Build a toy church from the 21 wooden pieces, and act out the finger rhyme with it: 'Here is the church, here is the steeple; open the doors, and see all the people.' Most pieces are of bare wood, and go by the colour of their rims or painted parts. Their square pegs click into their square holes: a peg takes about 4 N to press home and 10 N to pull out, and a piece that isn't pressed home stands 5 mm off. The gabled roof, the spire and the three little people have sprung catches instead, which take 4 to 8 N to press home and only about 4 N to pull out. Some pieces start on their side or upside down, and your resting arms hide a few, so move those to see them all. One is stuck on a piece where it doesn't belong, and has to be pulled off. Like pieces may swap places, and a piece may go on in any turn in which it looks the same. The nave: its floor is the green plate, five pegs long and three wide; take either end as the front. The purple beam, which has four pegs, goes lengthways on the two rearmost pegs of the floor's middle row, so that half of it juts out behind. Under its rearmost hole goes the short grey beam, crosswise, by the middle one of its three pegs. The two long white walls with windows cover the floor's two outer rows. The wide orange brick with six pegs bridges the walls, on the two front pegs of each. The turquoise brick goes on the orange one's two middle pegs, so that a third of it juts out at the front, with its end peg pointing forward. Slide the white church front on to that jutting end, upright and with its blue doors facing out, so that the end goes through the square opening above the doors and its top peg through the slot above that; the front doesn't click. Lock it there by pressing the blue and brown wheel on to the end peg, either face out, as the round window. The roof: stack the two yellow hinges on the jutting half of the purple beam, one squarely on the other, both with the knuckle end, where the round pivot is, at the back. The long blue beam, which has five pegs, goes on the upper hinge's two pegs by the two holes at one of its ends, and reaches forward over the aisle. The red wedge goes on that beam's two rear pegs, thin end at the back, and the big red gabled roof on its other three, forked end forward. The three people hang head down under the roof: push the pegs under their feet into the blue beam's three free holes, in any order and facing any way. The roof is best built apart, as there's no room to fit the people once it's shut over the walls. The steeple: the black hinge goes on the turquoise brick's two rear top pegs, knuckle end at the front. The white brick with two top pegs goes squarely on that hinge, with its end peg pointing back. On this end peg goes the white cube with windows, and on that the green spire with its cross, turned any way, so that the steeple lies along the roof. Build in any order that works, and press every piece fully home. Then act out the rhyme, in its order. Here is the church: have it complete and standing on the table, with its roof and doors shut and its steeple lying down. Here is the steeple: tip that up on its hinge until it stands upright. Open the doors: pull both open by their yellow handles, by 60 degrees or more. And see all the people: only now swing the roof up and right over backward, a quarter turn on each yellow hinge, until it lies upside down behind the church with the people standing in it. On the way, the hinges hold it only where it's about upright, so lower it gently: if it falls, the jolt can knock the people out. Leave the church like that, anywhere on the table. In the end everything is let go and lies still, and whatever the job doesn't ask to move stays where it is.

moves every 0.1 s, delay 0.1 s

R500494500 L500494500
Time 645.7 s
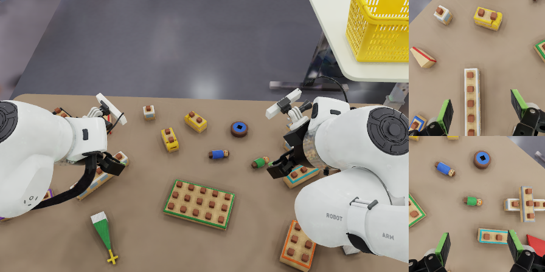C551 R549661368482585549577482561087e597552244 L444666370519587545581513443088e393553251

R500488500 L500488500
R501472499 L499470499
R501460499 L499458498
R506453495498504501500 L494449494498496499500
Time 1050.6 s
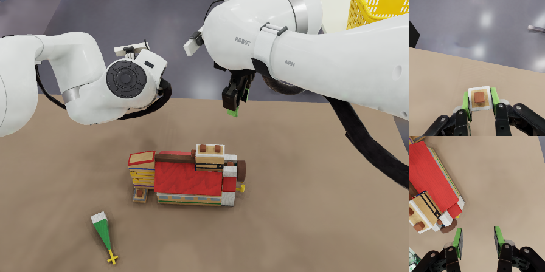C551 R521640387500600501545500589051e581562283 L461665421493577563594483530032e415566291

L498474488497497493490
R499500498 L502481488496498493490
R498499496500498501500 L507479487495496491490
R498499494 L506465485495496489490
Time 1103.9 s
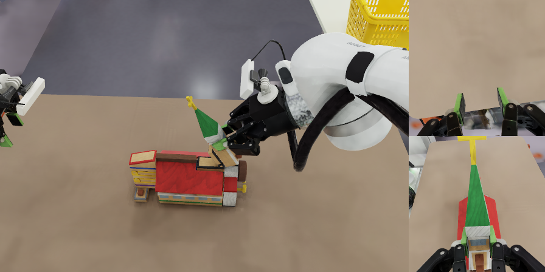C551 R509640362420559505507500600032e594552256 L396644368500600501495501400052e362559254

R507502499501499511490
R506503499500499509490
R505503499500500509490
R507503499500500512490
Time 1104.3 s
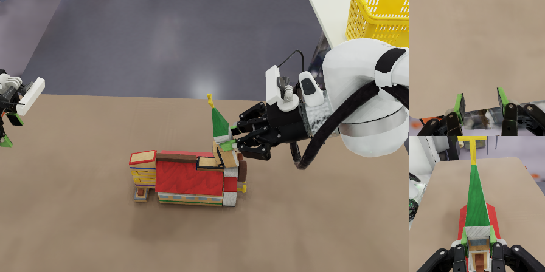C551 R512639362410544506506500600032e595552257 L396644368500600501495501400052e362559254

R504503499501500507490
R503504499501499506490
R504504499501499508490
R504504499500499508490
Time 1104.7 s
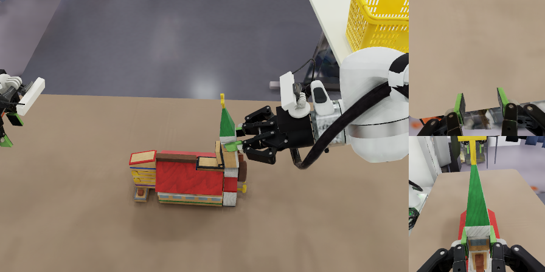C551 R515639362406533506506500600032e595553259 L396644368500600501495501400052e362559254

R503504500500500504490
R501504499500500501490
R500504499
R500504499
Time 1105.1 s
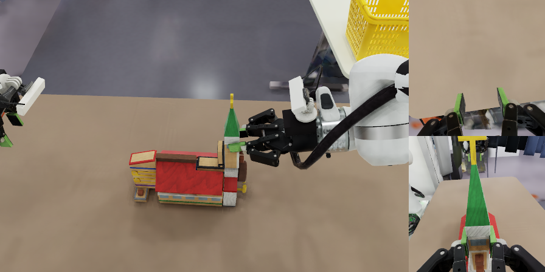C551 R516640362404526506506500600032e595553262 L396644368500600501495501400052e362559254

R499503499
R499503499
R499503499
R499503499
R499503499
R499503499
R499503499
R499503499
R499503499
R499503499
R499503499
R500502500500500500514 L504499499
R500500500500500500514 L507499499
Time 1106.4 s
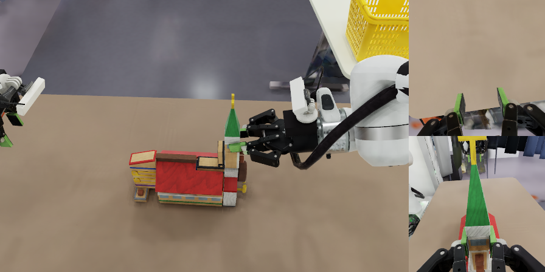C551 R516640362404526506507500600032e595553262 L396644368500600501495501400052e362559254

R500500500500500500514 L516497499
R500498501500500500509 L522496499
R504495502 L527494500
R508495502 L526494500
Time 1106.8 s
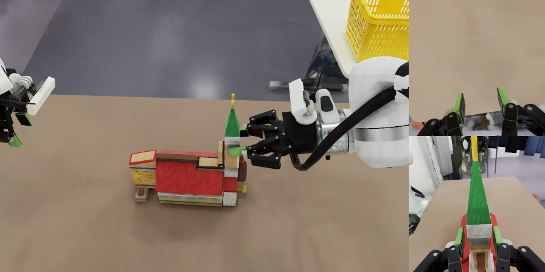C551 R516641361404526506506501600046e596553262 L403643368500600501495501400052e363558255

R516493501 L526494499
R522490499 L526495498
R522489499495501500500 L525496498
R518490499491502499500 L525497499
